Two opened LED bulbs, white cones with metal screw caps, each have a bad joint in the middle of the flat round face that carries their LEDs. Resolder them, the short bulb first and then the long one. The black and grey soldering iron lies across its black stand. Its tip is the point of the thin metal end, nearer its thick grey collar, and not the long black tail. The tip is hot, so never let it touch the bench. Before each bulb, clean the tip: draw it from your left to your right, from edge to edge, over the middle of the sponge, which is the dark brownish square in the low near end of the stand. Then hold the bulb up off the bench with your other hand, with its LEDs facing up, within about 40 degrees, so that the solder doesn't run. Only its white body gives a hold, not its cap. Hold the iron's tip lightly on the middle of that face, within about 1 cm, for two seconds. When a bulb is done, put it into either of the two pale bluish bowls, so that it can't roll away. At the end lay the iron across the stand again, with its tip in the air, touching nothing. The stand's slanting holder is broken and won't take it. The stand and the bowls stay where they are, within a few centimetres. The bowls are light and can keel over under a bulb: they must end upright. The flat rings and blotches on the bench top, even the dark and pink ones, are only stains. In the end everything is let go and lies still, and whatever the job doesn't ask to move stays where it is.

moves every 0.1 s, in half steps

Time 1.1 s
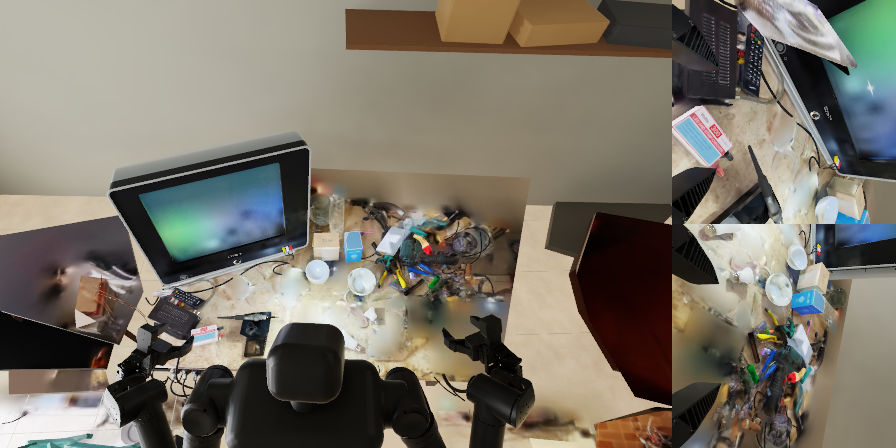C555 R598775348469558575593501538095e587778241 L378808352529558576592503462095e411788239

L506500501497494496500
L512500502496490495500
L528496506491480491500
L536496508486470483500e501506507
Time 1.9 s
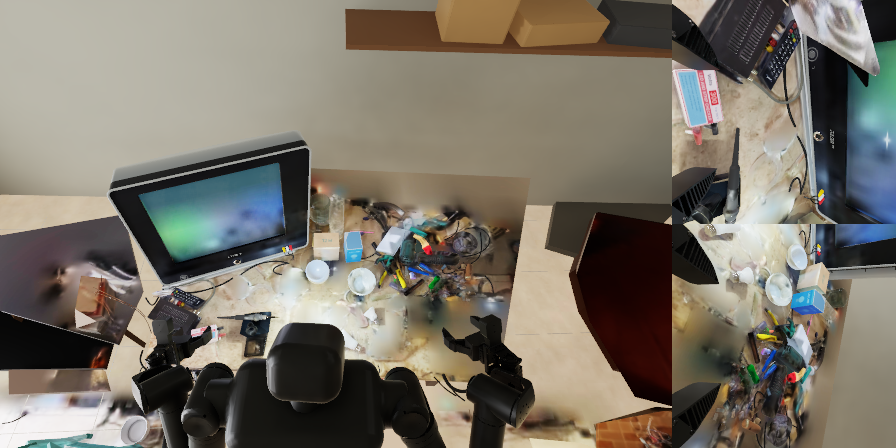C555 R598775348469558575593501538095e587778241 L391808354513565574598480500094e415795249

L516492509492492493500e401450476
L523494508480476487500e363444488
L536486501470456479500e342406456
L558470497465440468500e349398452
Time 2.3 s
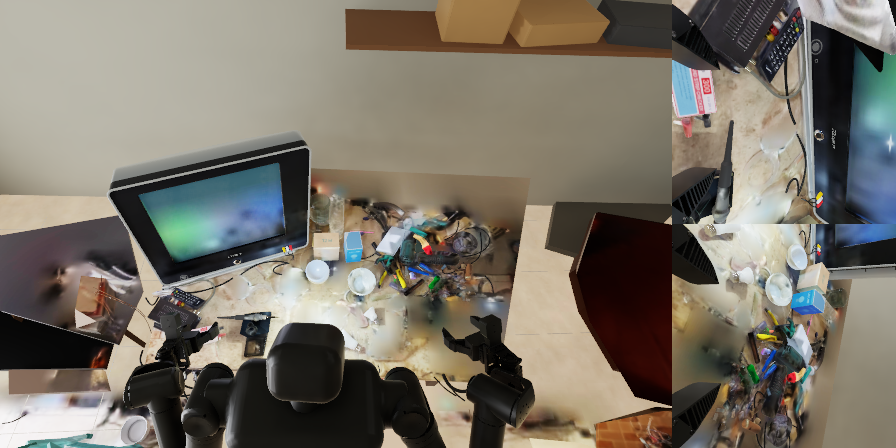C555 R598775348469558575593501538095e587778241 L395811359511566574598479504094e410794249

L570462488458424457500e357402461
L578466474448408445500e368414479
L575486459432394432500e377428500
L571518441418386421500e392450528
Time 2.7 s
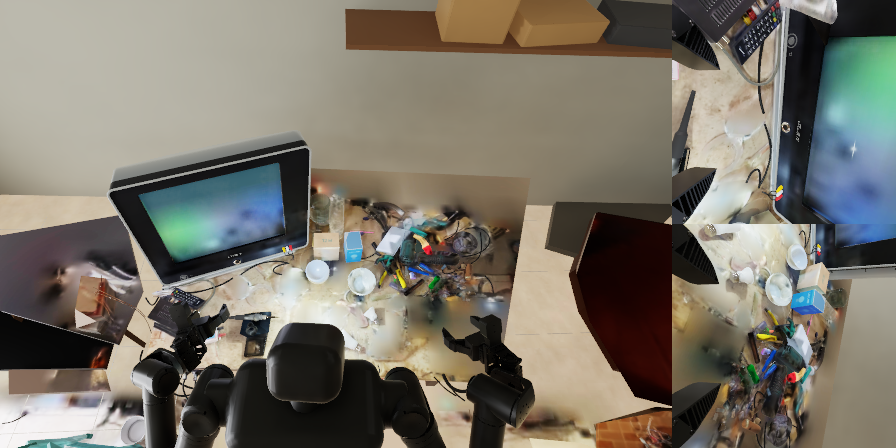C555 R598775348469558575593501538095e587778241 L402799370501559581594471520094e399788247

L565554426405386415500e404470555
L567582418397392413500e367442578
L573592419400404416500e336406609
L574592426407414424500e318374647
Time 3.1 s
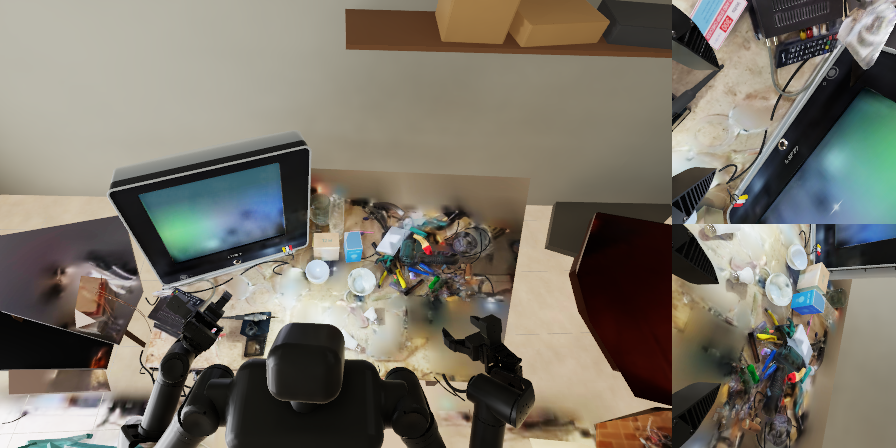C555 R598775348469558575593501538095e587778241 L408798371495575566562451561094e385782256

L567586434411418434500e325350685
L558578443417418439500e353348714
L541570449425420450500e390362711
L519560456431422463500e428382693
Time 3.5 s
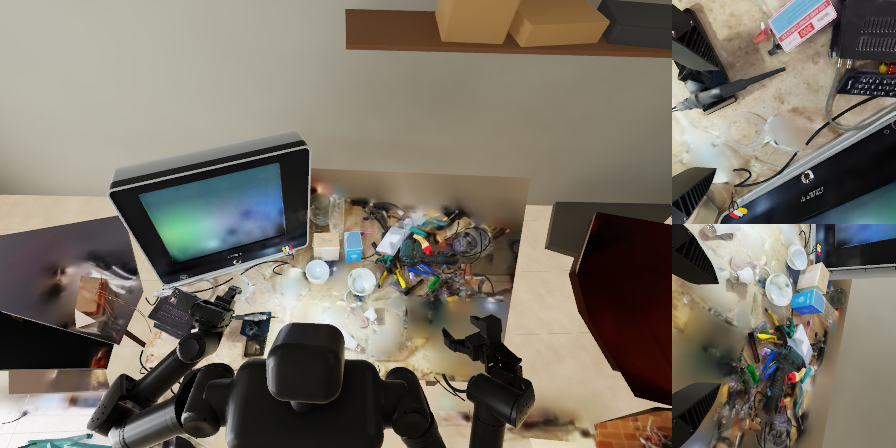C555 R598775348469558575593501538095e587778241 L420804370507590542527458586094e368769278

L496546461444434477500e456406649
L480528473461448488500e476430603
L481508490483474498500e489462549
L495498502
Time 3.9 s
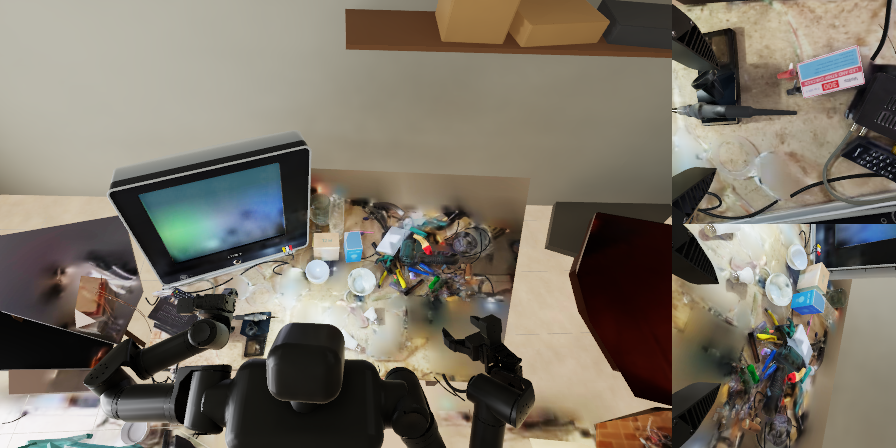C555 R598775348469558575593501538095e587778241 L419809366506597524500476597094e363758295

hold
hold
hold
L499504502500500500460
L499508502500500500460
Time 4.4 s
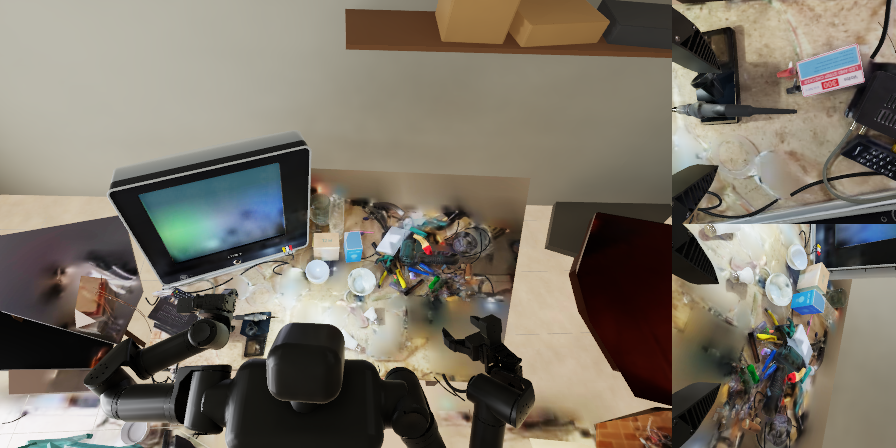C555 R598775348469558575593501538095e587778241 L419809366506597524500476597083e363758295

L498516499499500502460
L498522499500500500466e494482506
L500528500498500499482e493476505
L495528502499500502491
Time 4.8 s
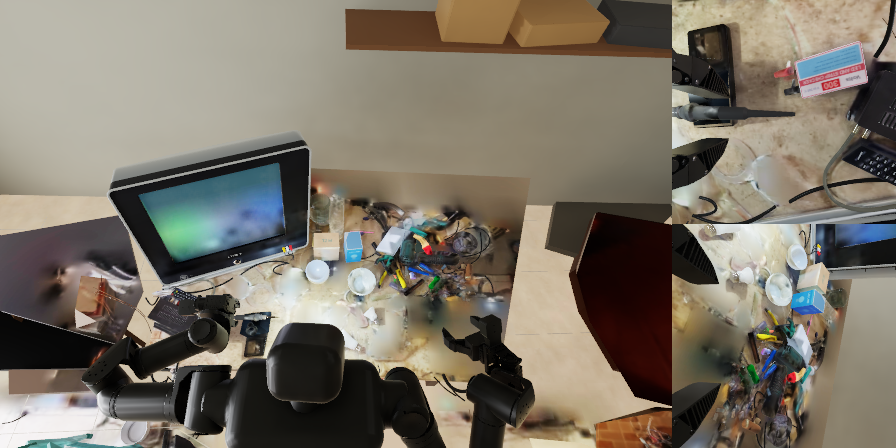C555 R598775348469558575593501538095e587778241 L419814366506597524500476597043e362756296

L496532503
L497534501
L500534500
L501534503e501500503
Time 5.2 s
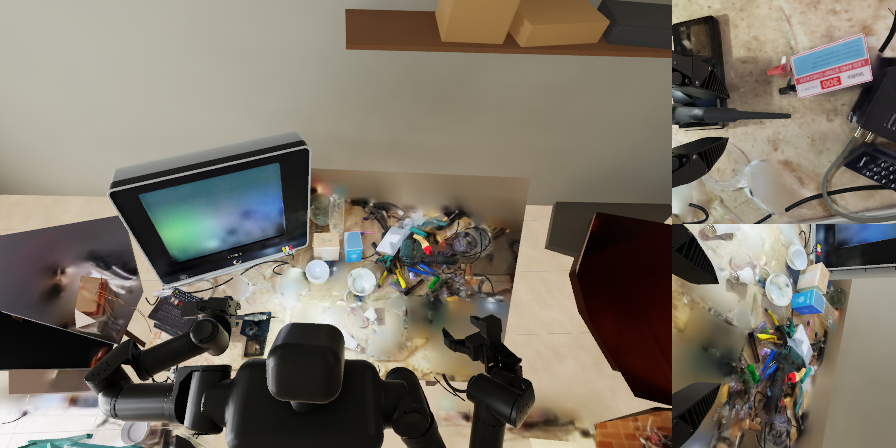C555 R598775348469558575593501538095e587778241 L418820367506597524500476597042e363758295

L501530503e500500504
L498524504
L500518504
L502512501
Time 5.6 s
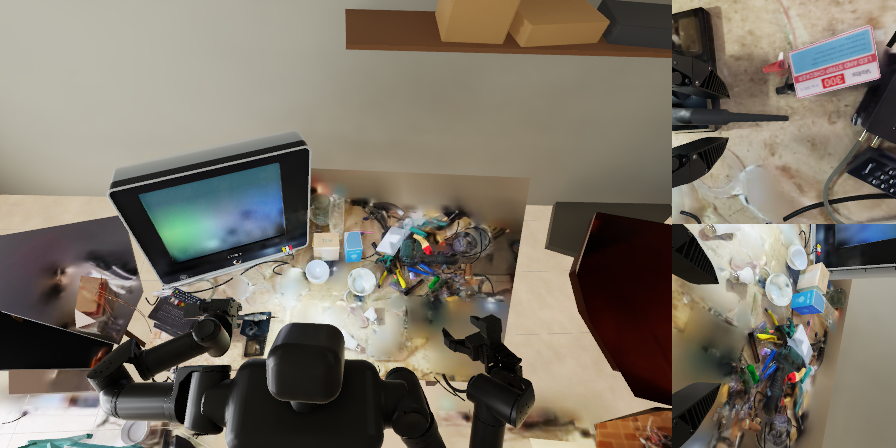C555 R598775348469558575593501538095e587778241 L418824368505597524500476597042e363758296

L502506501500500500460
L500502500500500500460
L499500502500500500468
L500500500500500500482
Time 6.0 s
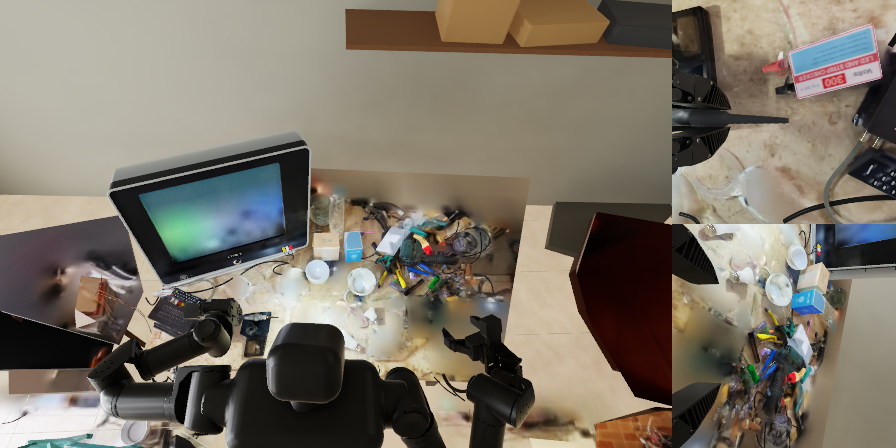C555 R598775348469558575593501538095e587778241 L418825368505597524500476597018e363758296

L500500500500500500482
L500500500500500500482
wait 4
L500492500503500499490
L501482498
L498464495509500500490
L499450493512500502490
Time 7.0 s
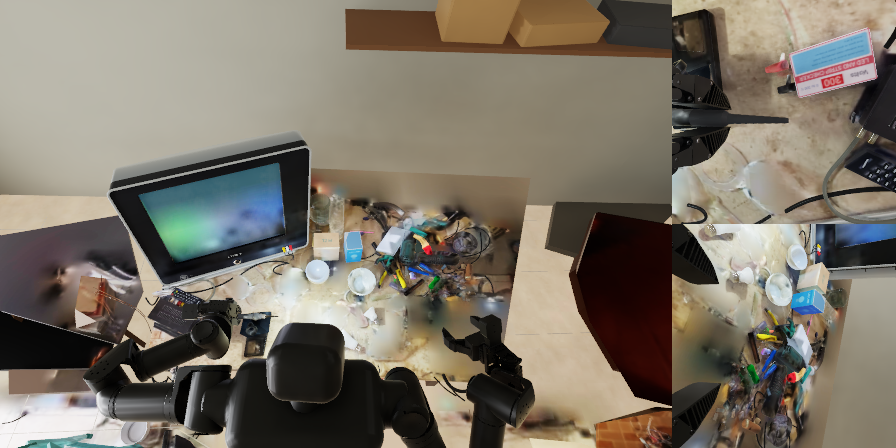C555 R598775348469558575593501538095e587778241 L418820367505596528500472596018e362755295

L496442482522502510490
L493442476531504514490
L491454454539506521490
Re502490492 L489460444545508527490
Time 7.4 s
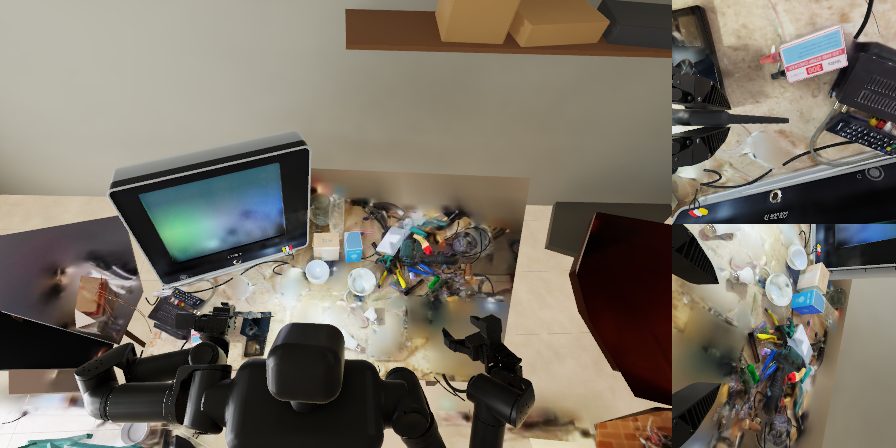C555 R598775348468558575592501538095e587778241 L415808364495586551506450586018e360749291

R492506502498498499500e503488490 L489468428547508530490
R488514505 L483460422556508535490e510544426
R467528511495494497500 L484454416564512541490e513546414
R450542516491490495500 L485450406569514549490e516540404
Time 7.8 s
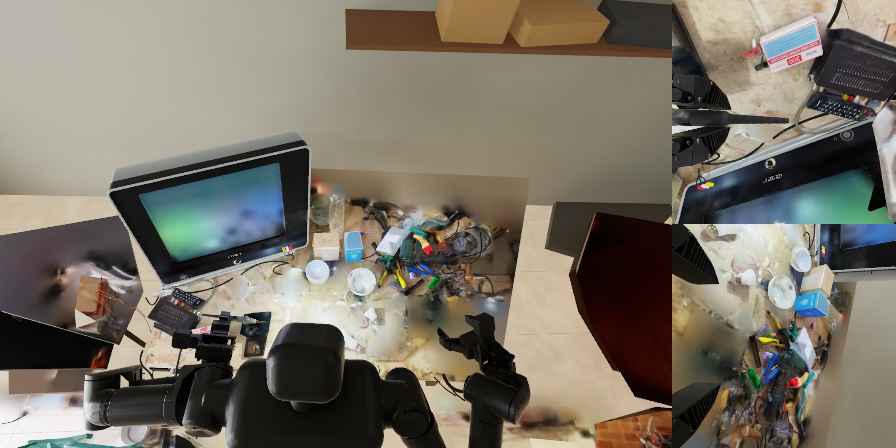C555 R594779350468561573592500540095e588776240 L412802359484568571518431570018e360753284

R437554520489488494500 L492452405564520558490e516532407
R430560521489486494500 L501454410560526566490e515522410
R424560523488486493500 L511466422550530572490e511508424
R424562523488486493500e534486521 L514478441539530576490e506496442
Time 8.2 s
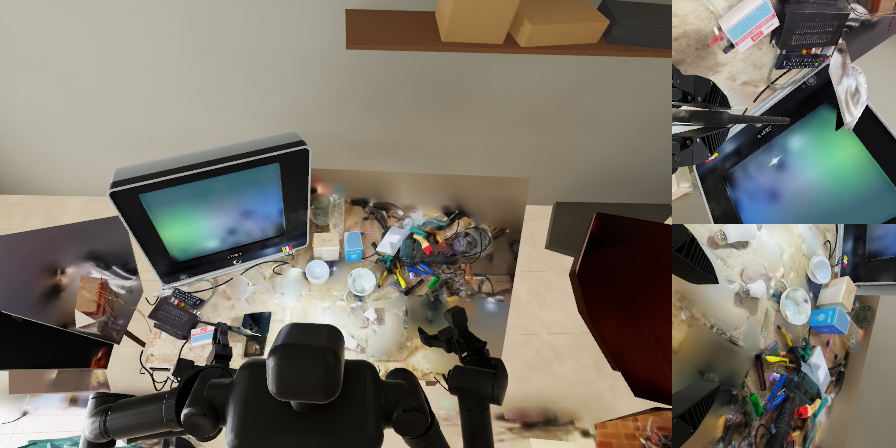C555 R581791355466568565588499547095e591776243 L412794348478532592555426539018e362757273

R424560523490484493500e537486529 L510492465526524566490
R426562519488484493500 L505490482521520557490
R425560521487486495500 L507488488520520552490
R423558524488486493500 L507490490521520550490e495478484
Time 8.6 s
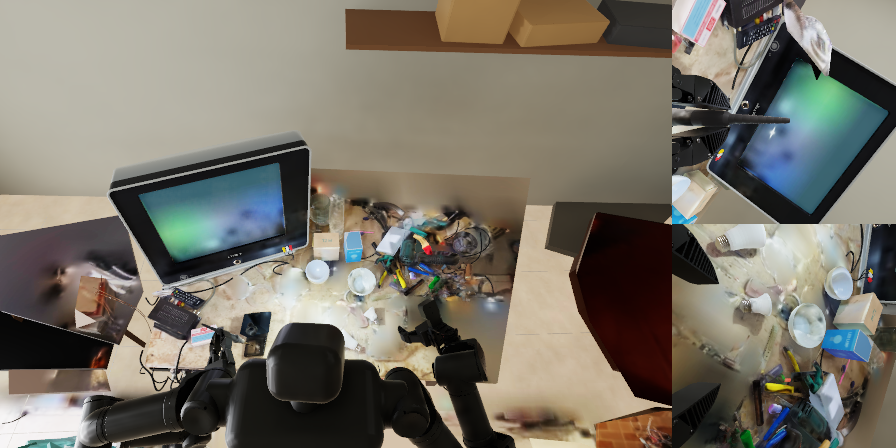C555 R567803360464575556583499555095e598775252 L415791344485507599585451516018e362754270

R423560524489484494500 L506500494517514541490e502490471
R424560523489484494500e531506578 L498514495511508531490
R435556519489488494500e524506577 L500520500505506516490
R445546518489488494500 L500528504503502506490
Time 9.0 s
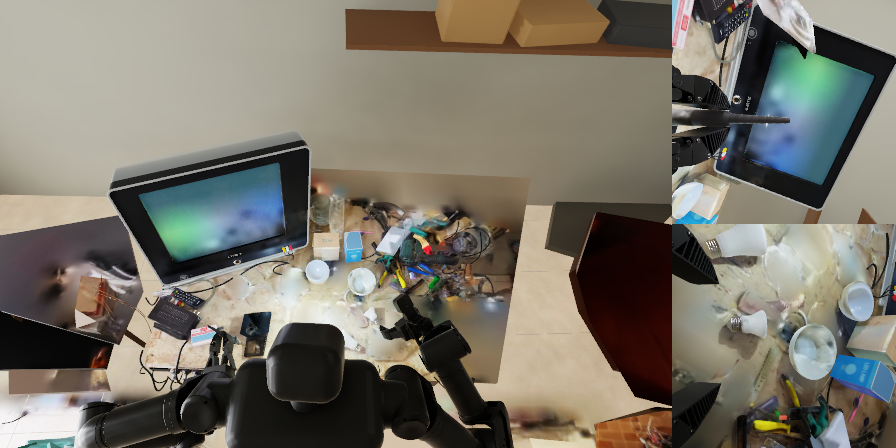C555 R553815364463580547578499563095e602777266 L415793344491498600594466508018e363754266

R458534514493492496500 L500522504e519520460
R472520510496494498500 L498516504e515512465
R486510504 L496508500
R499504502
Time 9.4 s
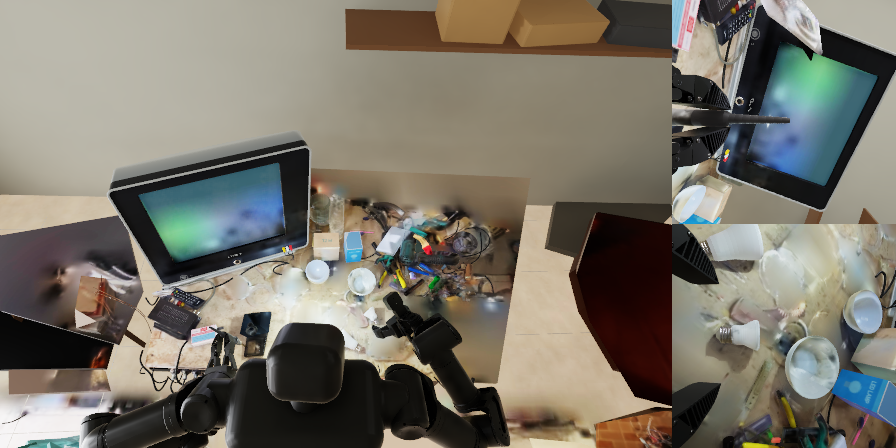C555 R548819366462582544576500565095e603779273 L415796344491498600594467508018e365757261

hold
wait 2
L503500499
L505502498
L504502497
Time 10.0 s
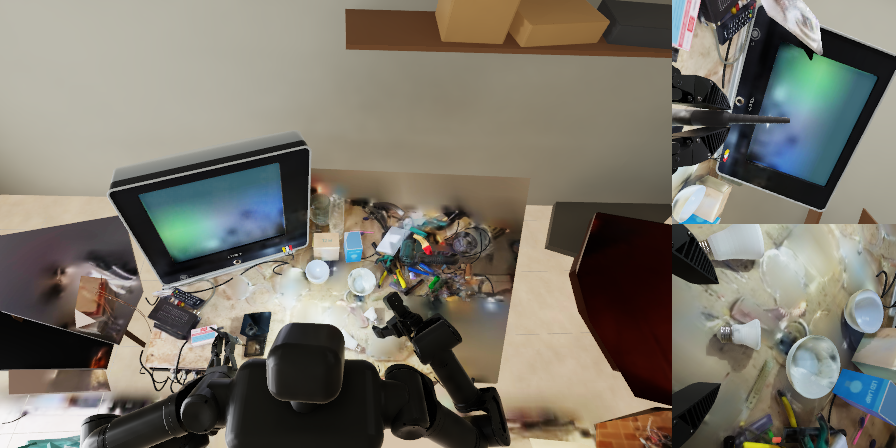C555 R548819366462582543576500565095e603779273 L416796344491497600594466508018e365757260

L503502499
L503504499
L503506499
L503506499
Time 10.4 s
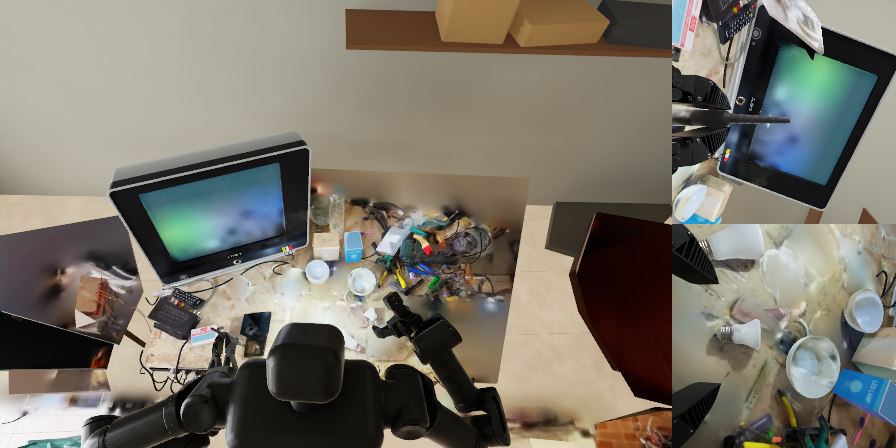C555 R548819366462582544576500565095e603779273 L416797344491497600594467508018e366758260

L500506500e505502487
L500506500e505502487
L498506499
L500500500
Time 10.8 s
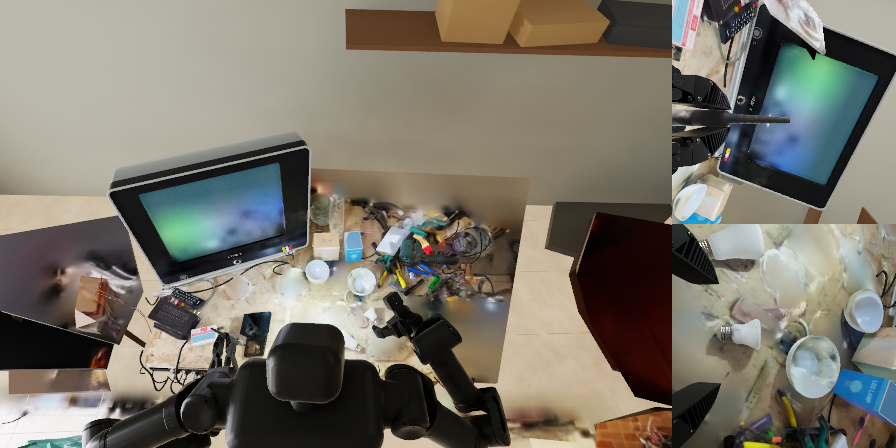C555 R548819366462582544576500565095e603779273 L416798344491497600594466508018e367759258

hold
hold
hold
hold
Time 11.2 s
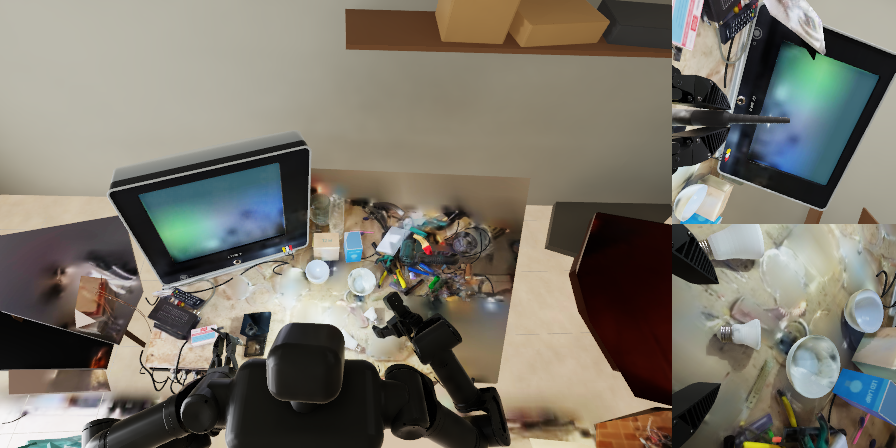C555 R548819366462582544576500565095e603779273 L416798344491497600594466508018e367759258

R496506503500500500477 L503502499
R495512504500500500477 L506502501
R490524510500500500481 L513502500
R487534516500500500491 L521502500
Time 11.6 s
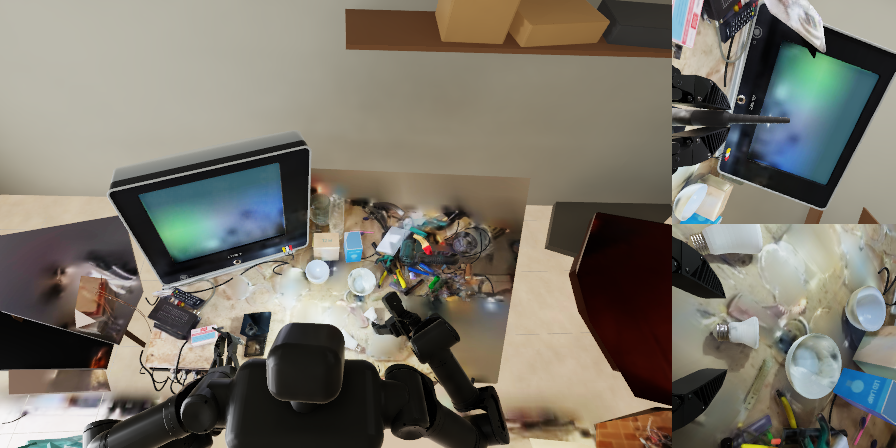C555 R548822368463582544576499565073e602779274 L418798344491497600594467508018e368760257

R482542517e508494518 L525502500
R479548518e509492521 L527502501
R483546518 L528504499
R482542516497498501500 L528504499
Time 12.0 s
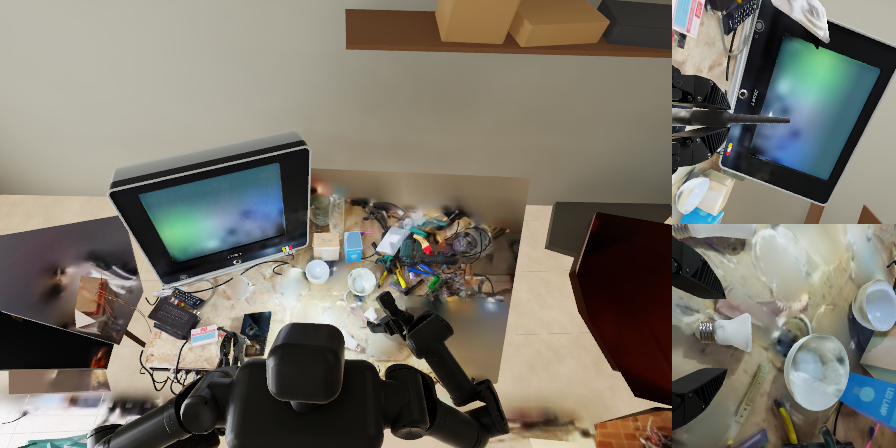C555 R544831372463582544576500565072e603779277 L423798344491497599594466508018e370763255

R486532513 L523504499
R488526509 L518504501
R490516506 L512502499
R491510504 L505504498
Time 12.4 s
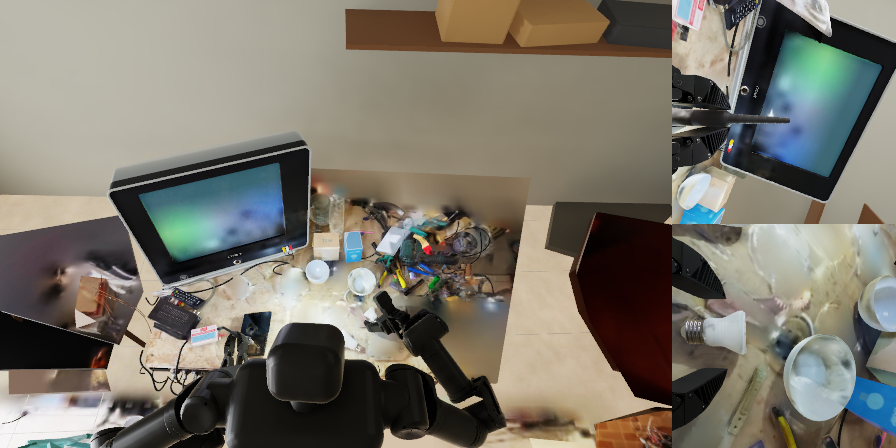C555 R543835374462582543575500566072e602780279 L425798345491497599594466508018e372764254

R494504503 L504504497
R495502502e504496505 L503502499
Re505494503 L503502499
L503504499
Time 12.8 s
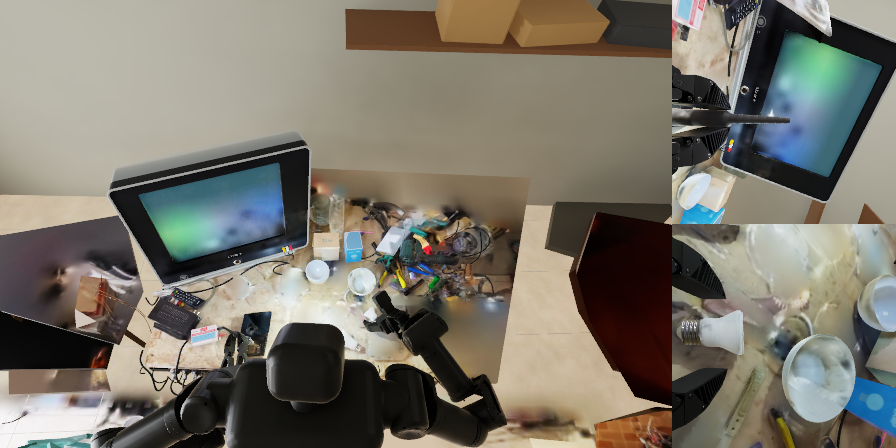C555 R542835374462582543576500566072e603779280 L426798345490497599594466508018e372765254

L501504498
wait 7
L505502498
L512502499
L513502500
L513502500
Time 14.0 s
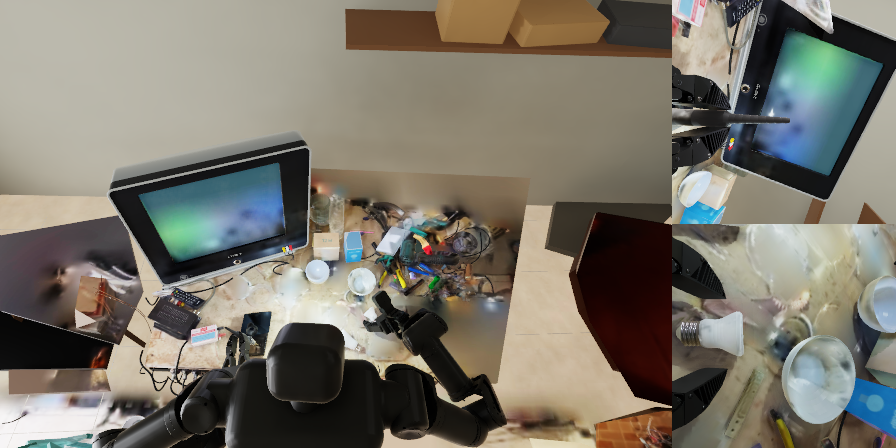C555 R542835374462582543575500566072e603779280 L427798345491497600594466508018e372765253

R500500500500500500460 L512492499
R500500500500500500460e510490503 L511484501
R500500500500500500460e510488503 L507462499
R504500500501500498460 L506444501
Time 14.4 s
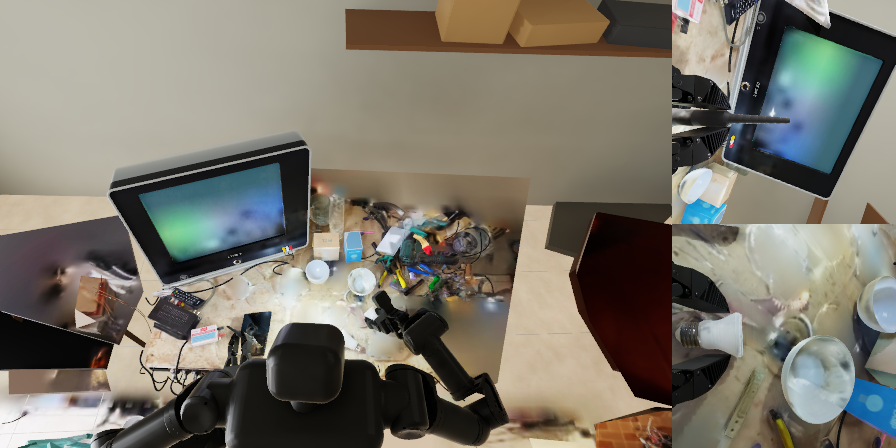C555 R542835374462582543575500566045e604778281 L429794344491498600594467508018e371764253

R503500499500500500460 L505436503
R501500498500500500460 L505434503
R501500498500500500460 L504444502e492476493
L504456502e498482487
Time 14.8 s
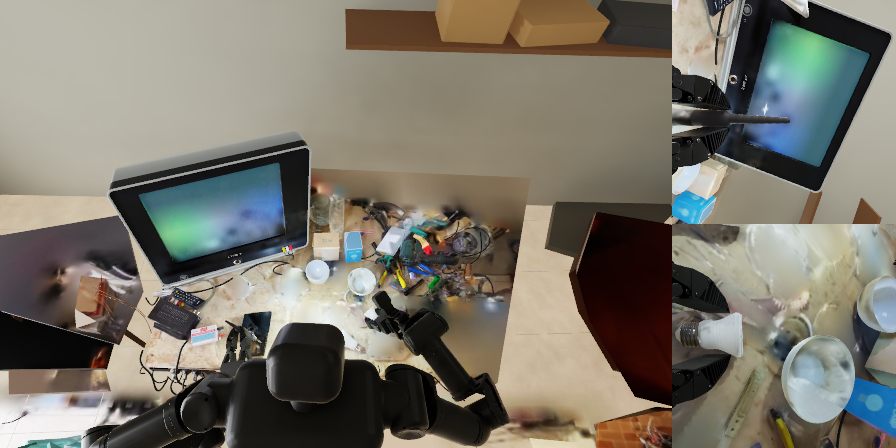C555 R542835374462582544575500566045e604778280 L430783345491498600594467508018e368758254

L499476502
L499488502
L499494502
L499494502
L499494502
L499494502
L499494502
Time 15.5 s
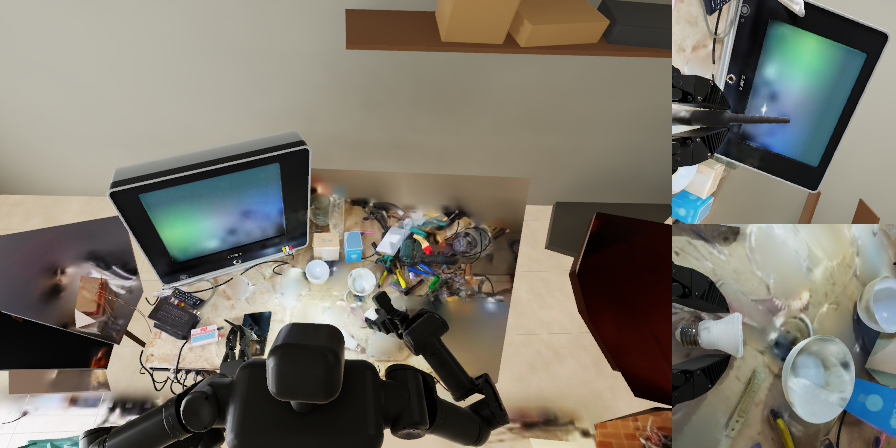C555 R542835374462582544575500566045e604778280 L430782345491498600594467508018e368757254

L500496500
hold
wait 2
R499492502 L504494505503502499490
R497484501503498504490 L510488507503506499490
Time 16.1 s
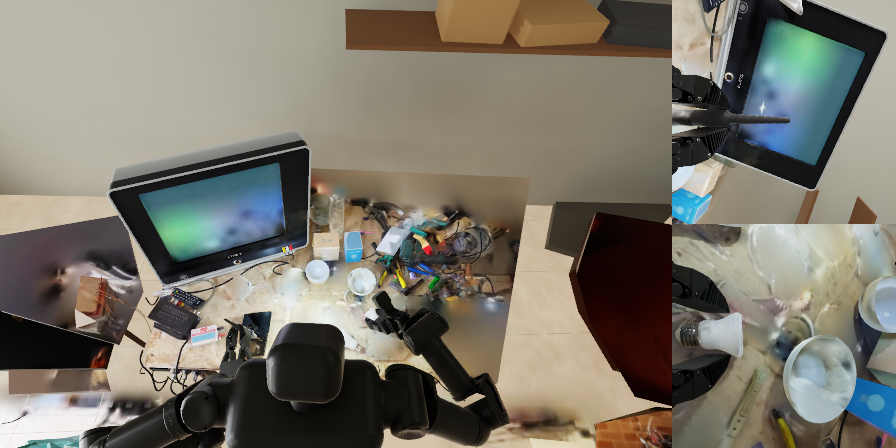C555 R542835374462582543575500566044e604778280 L431781345492497600594466507018e368757255

R486464504510498510490 L522474519502512501490
R480454503514500512490 L533462527502516501490
R461446501521498520490 L547446539504524502490
R445444504527498526490 L555438546505530503490
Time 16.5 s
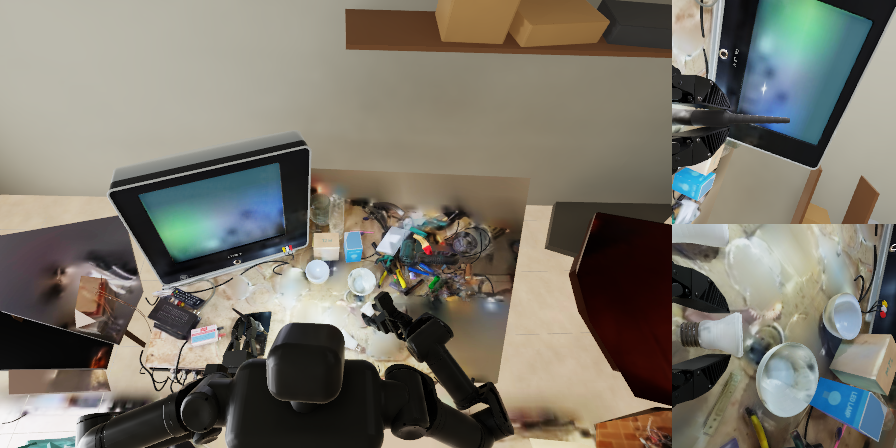C555 R536825375453570553574500567044e604777273 L438773351506496600594467493018e363753263

R432454500529498527490 L561432551508534502490e471464580
R422458501529498530490 L564434553507536504490e472456589
R415462497529498531490 L565434556509538505490
R417464498529498531490 L567432557510542503490
